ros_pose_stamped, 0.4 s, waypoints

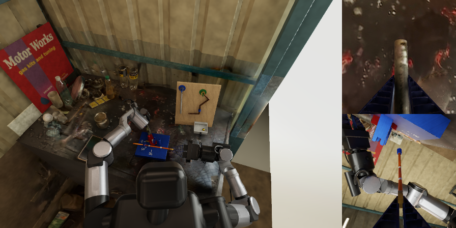R 363 -79 138, 25 97 -4, -86 20 -47, 7. L 666 103 44, 65 1 -76, 33 -91 26, 22. Camera -115 -40 1040, 63 -4 -78, -6 -100 0
right_pose: {position: {x: 0.3628, y: -0.0794, z: 0.1375}, orientation: {x: -0.567, y: 0.445, z: 0.279, w: 0.634}}
right_gripper: {position: 0.0075}
left_pose: {position: {x: 0.6662, y: 0.1028, z: 0.0438}, orientation: {x: 0.916, y: 0.204, z: 0.338, w: 0.068}}
left_gripper: {position: 0.0221}

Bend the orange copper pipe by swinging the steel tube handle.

right_pose: {position: {x: 0.3644, y: -0.0794, z: 0.1423}, orientation: {x: -0.689, y: 0.198, z: 0.021, w: 0.697}}
right_gripper: {position: 0.0000}
left_pose: {position: {x: 0.6661, y: 0.1027, z: 0.0437}, orientation: {x: 0.916, y: 0.205, z: 0.337, w: 0.069}}
left_gripper: {position: 0.0000}
